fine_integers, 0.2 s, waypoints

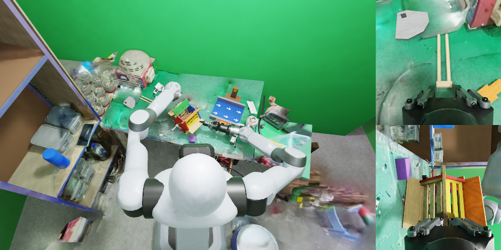R 518 -74 95, 33 95 0, 0 0 100, 6. L 716 226 14, 27 45 -85, 86 -51 0, 31. Camera -128 30 1247, 48 -2 -88, -2 -100 1
51755,-7435,9487,3449,20420,20418,596,71632,22606,1360,-24271,-13851,-6838,3114

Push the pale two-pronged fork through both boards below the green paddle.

51699,-7403,9490,3448,20414,20443,0,71776,22508,4734,-24308,-13758,-6843,1754
